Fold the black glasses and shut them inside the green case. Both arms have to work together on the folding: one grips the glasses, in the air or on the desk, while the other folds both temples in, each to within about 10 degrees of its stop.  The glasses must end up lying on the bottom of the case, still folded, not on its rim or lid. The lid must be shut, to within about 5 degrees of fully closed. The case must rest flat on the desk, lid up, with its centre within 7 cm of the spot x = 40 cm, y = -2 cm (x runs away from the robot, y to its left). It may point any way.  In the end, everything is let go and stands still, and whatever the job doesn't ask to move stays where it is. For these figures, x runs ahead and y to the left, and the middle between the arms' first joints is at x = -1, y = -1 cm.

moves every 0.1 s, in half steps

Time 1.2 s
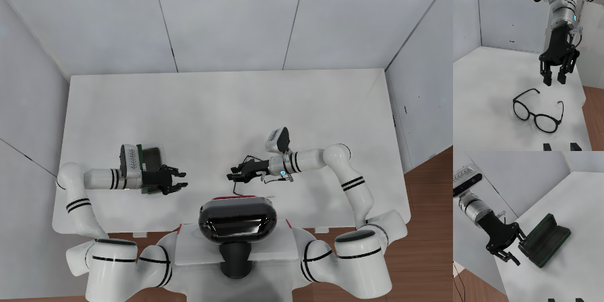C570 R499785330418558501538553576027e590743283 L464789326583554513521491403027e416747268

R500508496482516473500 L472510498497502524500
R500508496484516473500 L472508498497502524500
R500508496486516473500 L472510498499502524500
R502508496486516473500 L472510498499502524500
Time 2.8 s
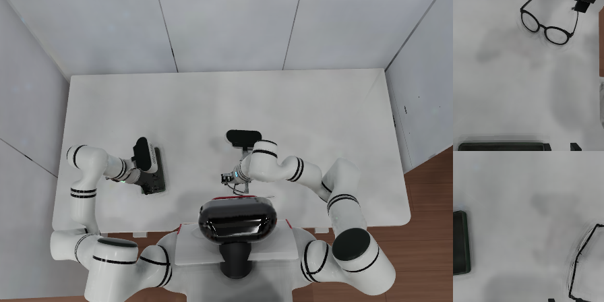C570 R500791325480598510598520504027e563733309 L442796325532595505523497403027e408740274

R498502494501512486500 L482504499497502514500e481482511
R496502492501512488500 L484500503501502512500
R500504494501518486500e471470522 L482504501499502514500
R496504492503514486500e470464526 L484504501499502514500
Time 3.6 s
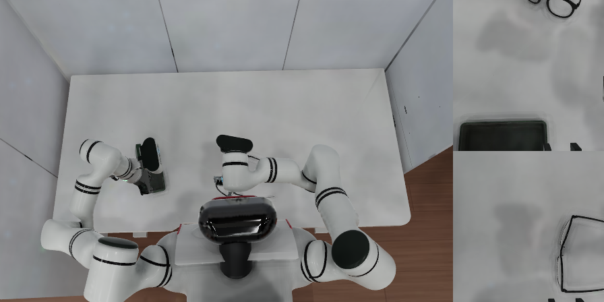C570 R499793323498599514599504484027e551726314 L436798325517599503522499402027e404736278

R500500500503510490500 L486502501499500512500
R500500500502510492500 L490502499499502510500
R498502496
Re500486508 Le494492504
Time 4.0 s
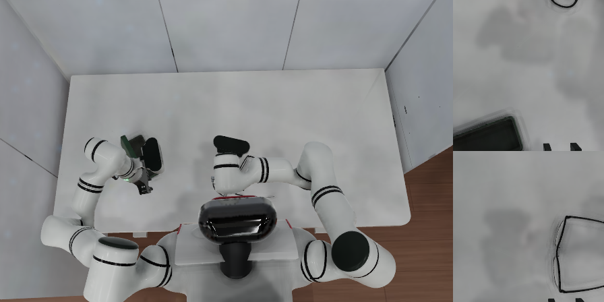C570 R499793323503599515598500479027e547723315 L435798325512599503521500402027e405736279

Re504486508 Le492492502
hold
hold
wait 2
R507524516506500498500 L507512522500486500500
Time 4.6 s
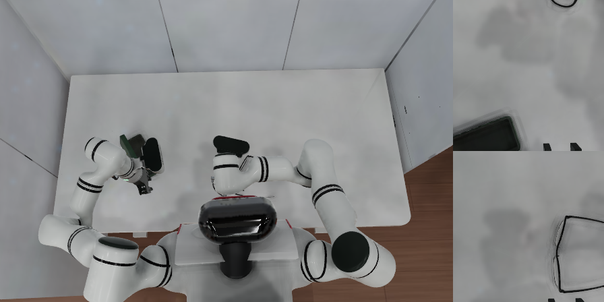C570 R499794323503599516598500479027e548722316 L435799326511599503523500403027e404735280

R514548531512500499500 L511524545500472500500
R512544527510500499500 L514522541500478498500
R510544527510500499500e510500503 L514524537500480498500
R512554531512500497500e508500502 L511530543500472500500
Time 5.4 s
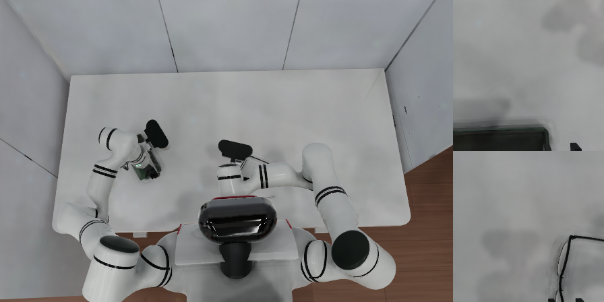C570 R504810333506596528598500479027e551725315 L436811341510599506552500415027e412738286

R498522500e498494504 L499538514
R498518498e498488508 L502536506
R500514500 L502536500
R500510500 L500530498
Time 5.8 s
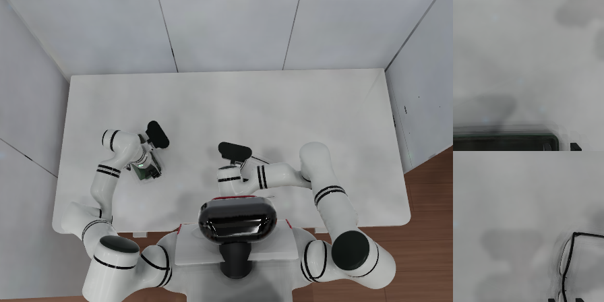C570 R504814333506596528598500479027e550724315 L436818343510599507553501415027e414739286

R500510500 L500524498
R498508498 L500516498
R498504498e496486508 L500512496
R498502498e495482510 L500514496
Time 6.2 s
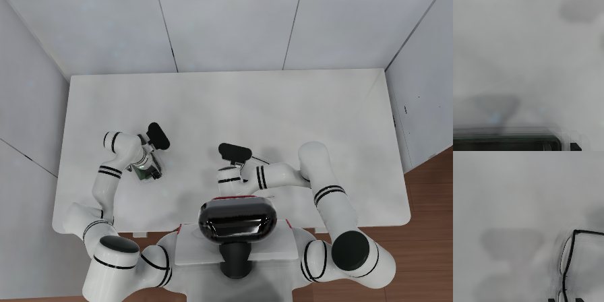C570 R504815333506596527598500479027e550723316 L436821343510599507553501415027e415740286

R498498502 L500516496
L500514496
L500514496
L500512496
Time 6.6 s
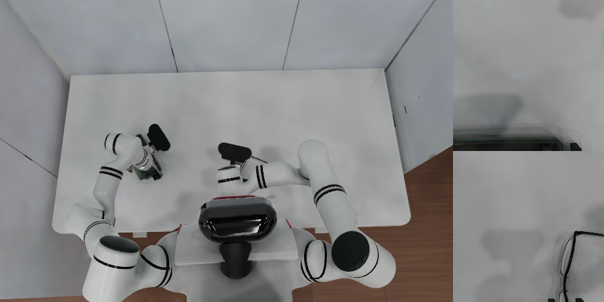C570 R504815333506596528598500479027e549722316 L436823343510599507553501415027e415740286

Re498488506 L500506498
Re498488506 L500504498
hold
hold
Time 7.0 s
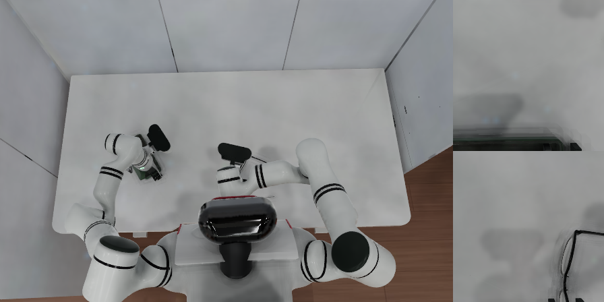C570 R503815333506596528598500479027e549721317 L436824343510599507553500415027e415740286

hold
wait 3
R500500500502500500474 L500500500500498500474
R500500500502500500474 L500500500500498500474
R500500500500498500485 L500500500500500500486
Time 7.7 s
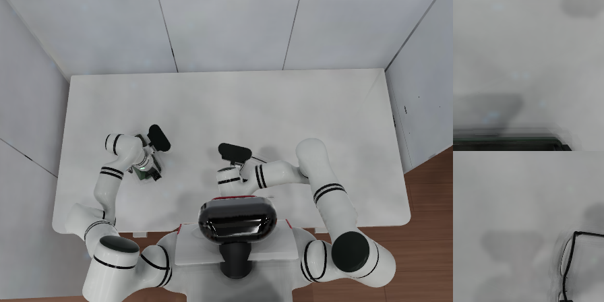C570 R504815333506596528598500479001e549721317 L436824342510599507553500416003e416740286

hold
L500498500
L500500500
L500500500
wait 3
R500488498 L500488500
R500476498 L500476500
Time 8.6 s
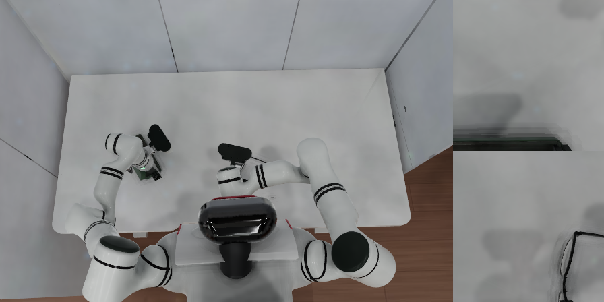C570 R504814333506596528598500480001e549720317 L436823342510599506553500415003e416740286

R508452508 L514466501
R515436517502500502500 L528462500
R515450517 L528472500
R527456520503498512500 L536488496500514500498
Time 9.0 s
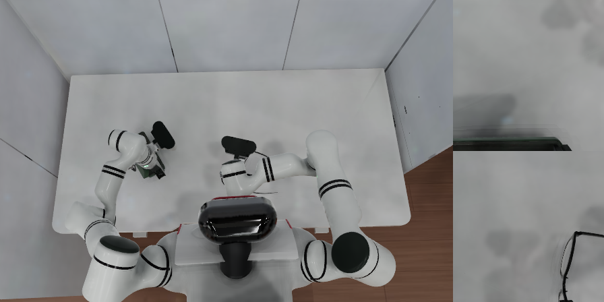C570 R505803334502596528598503481001e555715320 L441817342510599506552500415003e416740287

R535450520503496522500 L550496495500524500498
R546448531505498522500 L558496497500526498498
R546450529505496522500 L558498497500526500498
R548448527503496524500 L560500496500526500498
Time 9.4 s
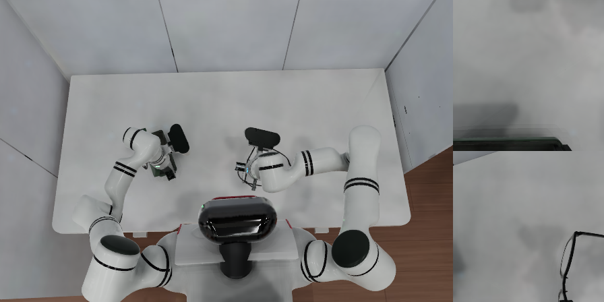C570 R513793338485594529597520486001e577710320 L452817341511599504536500407003e420740290

R548450527503498522500 L560498496500524500498
R549456521505496524500 L562498494500526500498
R549460513504494528500 L570500494500532500498
R543472511501500520500 L556500495500524500498
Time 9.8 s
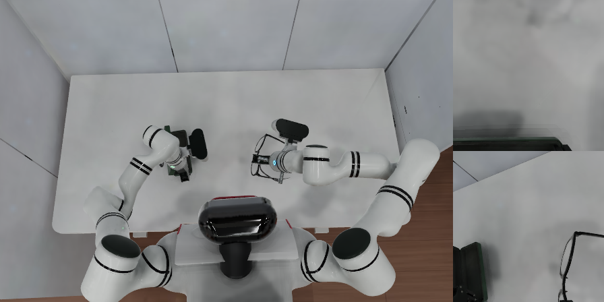C570 R521784341467589530592537492001e601704309 L464817339512599502517500401003e426740294

R538476508501500520500 L558498497500522498498
R532474502502494528500e579484411 L564500496500528500498
R536482502501498522500e563488424 L558498497502524498498
R538484502501500522500 L560498496502524498498e525484526
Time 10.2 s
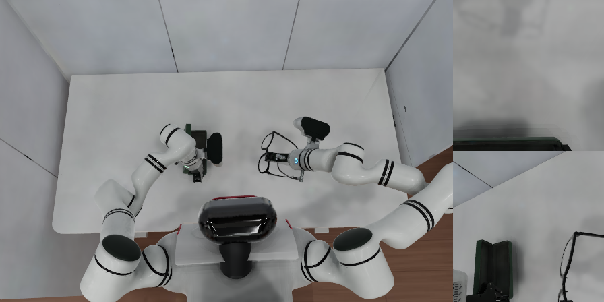C570 R527779341451582529585552498001e615700295 L476817338512599500500500400003e433738298

R534476500502496528500 L564500494500528500498e532478534
R536484504499502522500 L556496501500524500498
R536480504499502524500 L556500499500524500498
R532474500502496528500 L560502496500528500498
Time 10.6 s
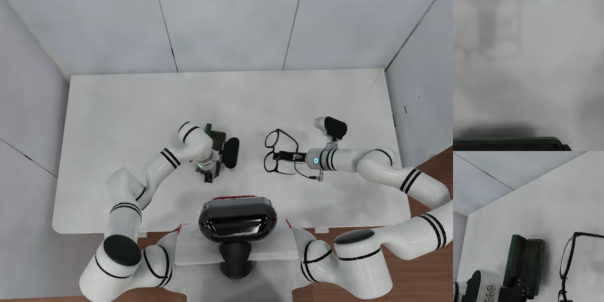C570 R533774342436571529575565505001e621698282 L487817338512599497481499402003e439735303

R530484498497504524500 L554500495500522498498
R525486489494500526500 L536512498502508500498e519484515
R524480493498494526500 L524522497e513488511
R524482495496498526500 L522520501
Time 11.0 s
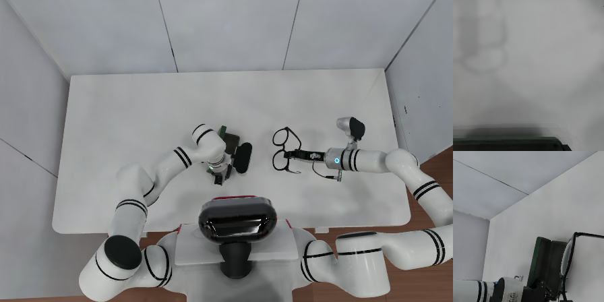C570 R539771341425560527563577507001e622706271 L494820337511599497475500403003e444733306

R508490494497498516500 L512510501
R506492496497500512500 L508506500
R508488496501498512500 L502506502
R512490499499498512500 L502506500e493488512
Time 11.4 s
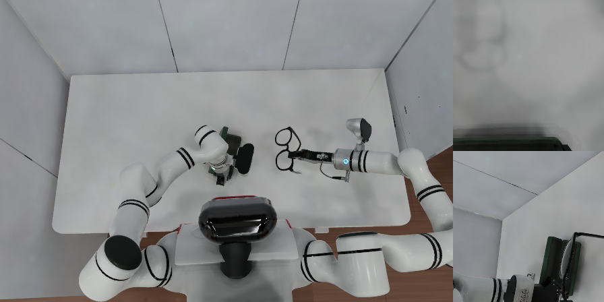C570 R542769340419553526556582508001e621711269 L496822336512599497475500403003e446733306

R508492496499498510500 L500506500e491484514
R506492500501498510500 L498502508
R506492498499498510500 L498502506
R508492498500498508500 L500502502
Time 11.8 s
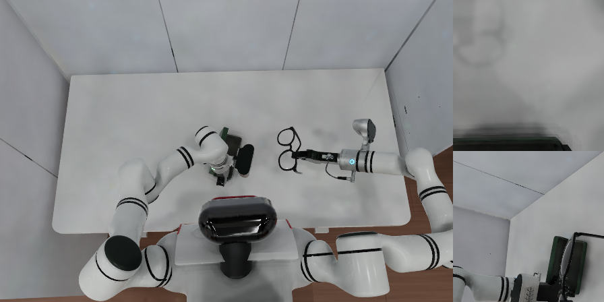C570 R544767340416548525551585509001e620713269 L496823337512599497475500403003e445731307

R506492500502498508500 L500504502
R502494500 L500502500500502500514
R496496500 L500500500500502500514e496492508
R496498500 L502500500500500500511e496492508
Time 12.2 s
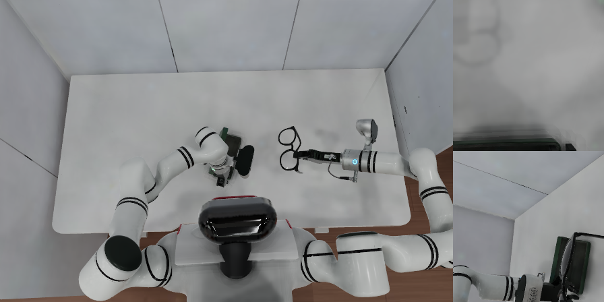C570 R545767340414546525549587509001e620714269 L496824336512599497474500403014e445730308

L500498506
L498498504
hold
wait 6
R492498500500498504500 L500476500
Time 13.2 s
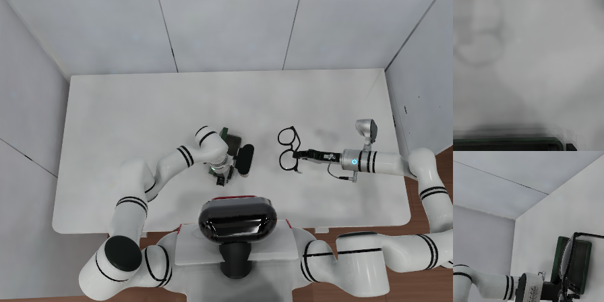C570 R544766340414545525548587509001e619714269 L496824337512599497475500403015e445730308

R484498499500496508500 L500450500
R482496497502496508500 L508436494501496490500
R484498495500498506500 L515434485503492482500
R486498497500498506500 L513436481503490478500
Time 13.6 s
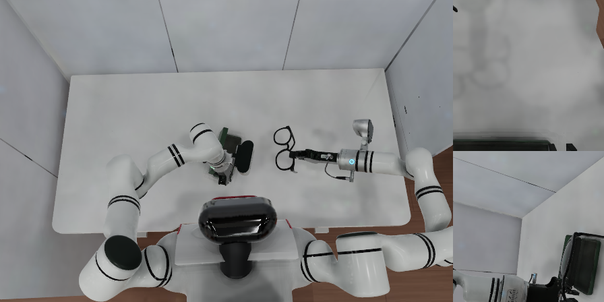C570 R541766340412541523544589511001e618717270 L499810334520598499478503403015e437729308

R492500498 L507460488503494486500
R488500497500498506500 L502478494503490482485
R482498495501498510500 L510478493504484470485
R478498495501496510500 L508478492504482464493
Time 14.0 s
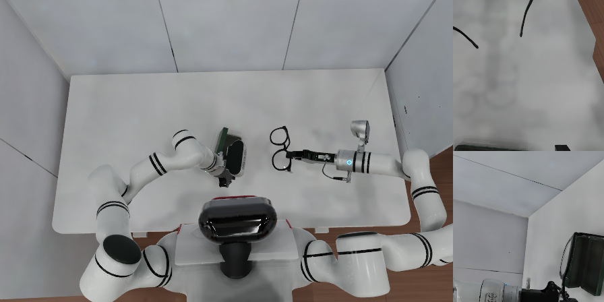C570 R539766340410537523540591512001e617720270 L501804332534594503485508402000e428732304

R480498495499496510500 L508480492504482464500
R478496497501496510500 L510482493504482466500
R478496495501498510500 L512480493506480466500
R478498495499498510500 L513478491506480464500
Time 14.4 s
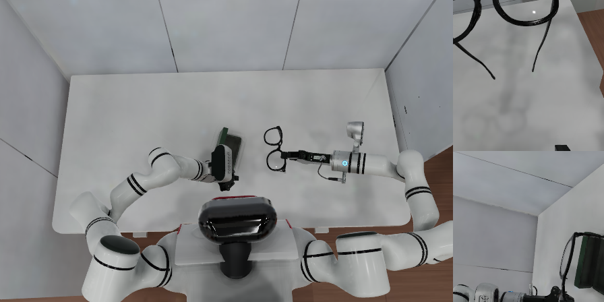C570 R535765339407530521533594513001e614724272 L505799330558580513501515401000e416740286

R480500495499496510500 L511480491504482464500
R478498497501496512500 L510480493504482464500
R478496497501496512500 L512478493504480464500
R478496495499496510500 L513478489502480464500
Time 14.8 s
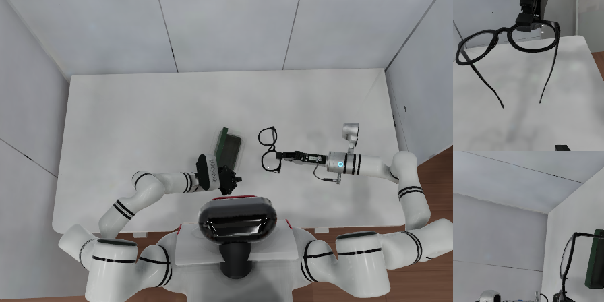C570 R532765339405523519526595514001e612727273 L507795329573565522515517403000e412744270

R478496495499496510500 L515476489502482462500
R478496495501496510500 L515478491502480462500
R478496495501496510500 L512480493502478464500
R478496495501496510500 L512478493502480464500
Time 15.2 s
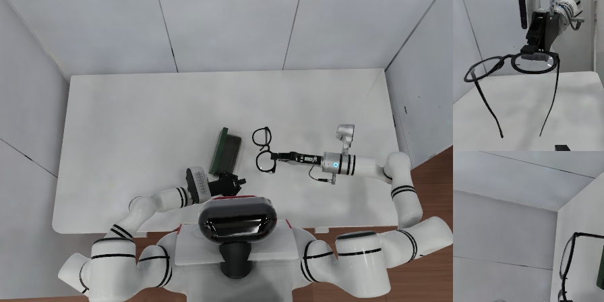C570 R527764338403516517519597516001e608731275 L511789326584541535531516406000e415746251

R478498495501498510500 L512476493500480462500
R478498495499498510500 L514476493500480462500
R480496495499496510500 L514474493500480462500
R488496497502496506500 L508484496497488476500
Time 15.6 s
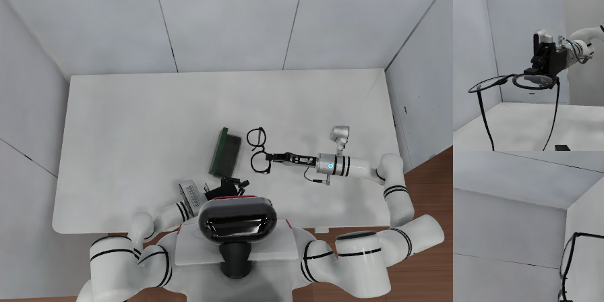C570 R524764337402510516513598516001e606733276 L514785324587521545543510411000e425748240

R488498497502498506500 L508484498499488478500
R486498497500498506500 L508484498503488478500e529502486
R486498497500498506500 L508486494499488476500e521502491
R492498498 L502492498499494486500
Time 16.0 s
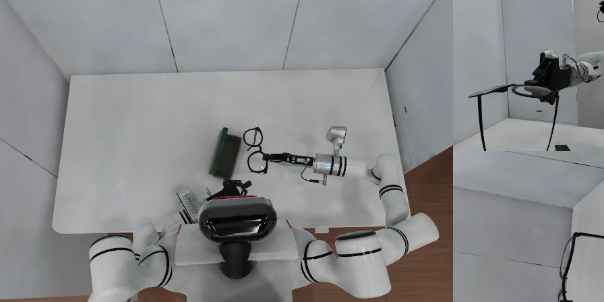C570 R522763337401507515509598517001e604735278 L515782323586507551551504414000e431749237

R492498498500498504500 L504494498499494488500
R492498498 L506490498503494486500
R490498497502498504500 L504490498501492484500e514502501
R490498497502498506500 L504488500501492484500e506502502
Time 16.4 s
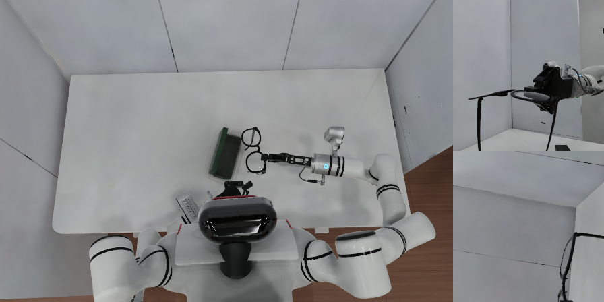C570 R520763337401504514506598517001e602736278 L516780322584497555555500416000e435749236

R490498497 L504492496501494486500
R494498498 L504494500500496492500
L502496502
hold
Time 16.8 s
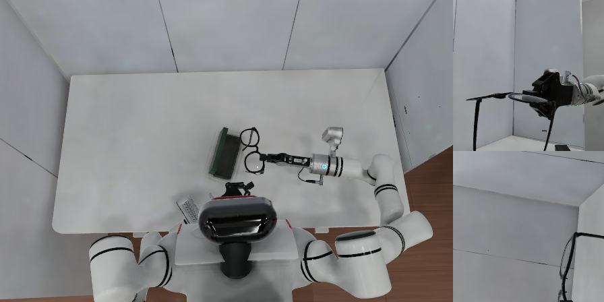C570 R519763337401502514505598517001e601737279 L517779322582493556556497417000e437750237

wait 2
L528496508
L557490513
L552488509
L514494535e488508531
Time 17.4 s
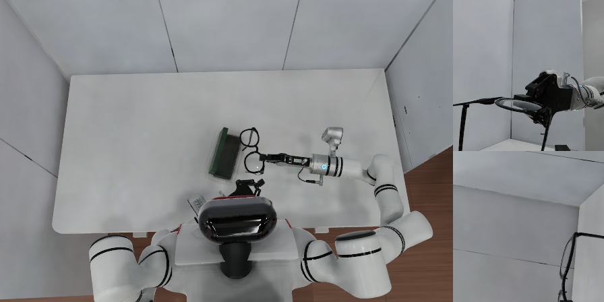C570 R519763337401502514505598517001e601737279 L525777324582493557557497418000e440751239

L492502560e469512554
L488496567
L490490564
L491482554
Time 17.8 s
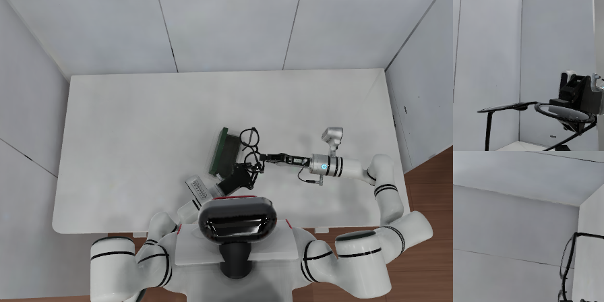C570 R519763337401502514505598517001e601737279 L522776337582493557557496418000e435753249

L491478546
L492476532e464496528
L493478518e463494520
L496490506
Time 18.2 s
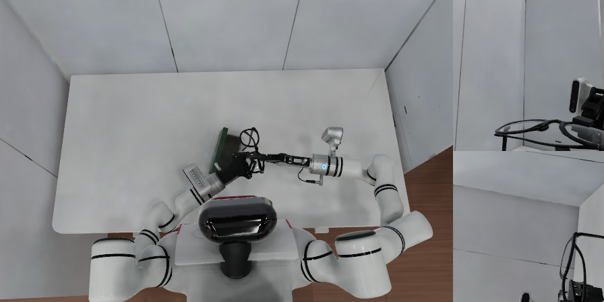C570 R519763337401502514505598517001e601737279 L521771343582493557557497418000e430752254

hold
L485520509
L469536520
L463528544
